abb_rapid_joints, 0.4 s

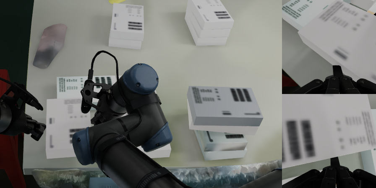R joints -67 -123 -84 -36 99 -63, 764 -42 74, 36 32 -88, 93 -11 34, 0. L joints -80 -119 -97 -27 55 48, 751 110 64, 46 -49 -74, -73 -68 0, 0. Camera 6 0 924, 71 -15 -69, -11 -99 11
T_ROB_R: MoveAbsJ [-67.4,-122.6,-84.0,-36.1,99.3,-63.0], vmax, fine, tool0;
T_ROB_R: g_MoveTo 0.0;
T_ROB_L: MoveAbsJ [-79.7,-119.3,-96.7,-27.4,55.3,48.3], vmax, fine, tool0;
T_ROB_L: g_MoveTo 0.3;

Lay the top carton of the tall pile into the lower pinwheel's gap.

T_ROB_R: MoveAbsJ [-66.3,-124.7,-84.0,-33.8,99.3,-62.3], vmax, fine, tool0;
T_ROB_L: MoveAbsJ [-78.7,-121.1,-97.1,-25.8,54.2,49.5], vmax, fine, tool0;
T_ROB_L: g_MoveTo 0.2;
